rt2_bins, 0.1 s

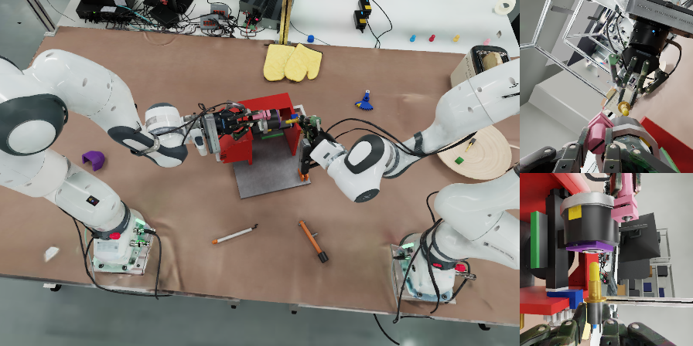R 350 -73 248, 85 47 -26, 25 9 96, 18. L 329 84 279, 33 -94 1, -55 -20 -81, 17. Camera -283 28 1110, 44 3 -90, 9 -100 1

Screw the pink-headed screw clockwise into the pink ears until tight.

0 128 128 128 128 128 128 255 130 129 128 126 133 128 255
